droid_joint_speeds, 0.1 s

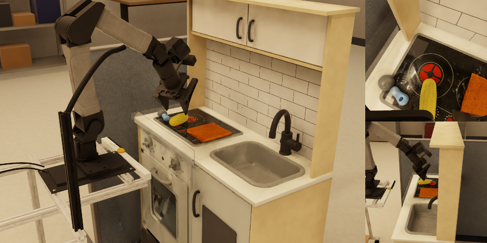R joints 5 85 53 -23 -12 -17, 336 54 59, 53 26 -81, 44 -90 -1, 73. Camera -341 -1091 560, 48 79 -38, 85 -53 -1

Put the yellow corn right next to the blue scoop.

[0.00, 0.03, 0.00, -0.02, -0.04, -0.05, 0.13]
